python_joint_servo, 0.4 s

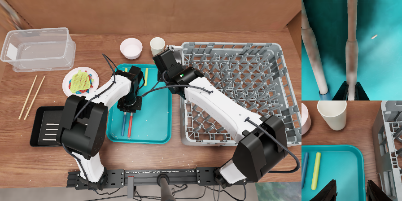R joints 33 103 81 -34 24 32, 430 -50 176, 67 -4 -74, -9 -100 -2, 31. L joints -22 115 74 -59 3 -16, 291 124 29, -18 1 -98, -10 -99 1, 8. Camera 70 35 793, 33 0 -94, -2 -100 -1
right.servo_j([0.583, 1.806, 1.420, -0.599, 0.415, 0.567])
right.gripper.move(0.031)
left.servo_j([-0.389, 2.009, 1.296, -1.025, 0.044, -0.274])
left.gripper.move(0.008)

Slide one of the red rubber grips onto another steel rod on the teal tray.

right.servo_j([0.580, 1.817, 1.413, -0.617, 0.430, 0.568])
left.servo_j([-0.377, 2.031, 1.296, -1.026, 0.043, -0.281])
left.gripper.move(0.023)
